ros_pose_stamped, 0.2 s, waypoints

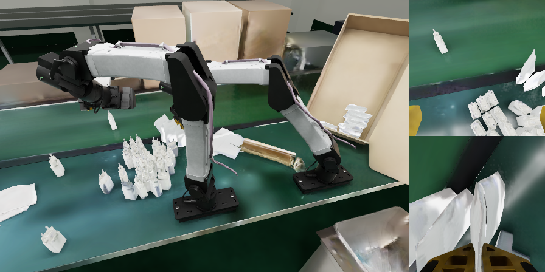R 296 228 112, 28 17 -95, -78 -54 -32, 1. L 265 442 263, 72 -14 -68, -18 -98 1, 94. Camera -361 305 613, 74 -19 -65, -24 -97 0
right_pose: {position: {x: 0.2958, y: 0.2285, z: 0.1116}, orientation: {x: -0.874, y: 0.458, z: -0.086, w: 0.140}}
right_gripper: {position: 0.0014}
left_pose: {position: {x: 0.2652, y: 0.4419, z: 0.2629}, orientation: {x: 0.912, y: -0.078, z: 0.399, w: 0.042}}
left_gripper: {position: 0.0940}

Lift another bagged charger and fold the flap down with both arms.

right_pose: {position: {x: 0.3019, y: 0.1989, z: 0.1554}, orientation: {x: -0.872, y: 0.453, z: -0.091, w: 0.164}}
right_gripper: {position: 0.0000}
left_pose: {position: {x: 0.2728, y: 0.4167, z: 0.2631}, orientation: {x: 0.910, y: -0.085, z: 0.402, w: 0.050}}
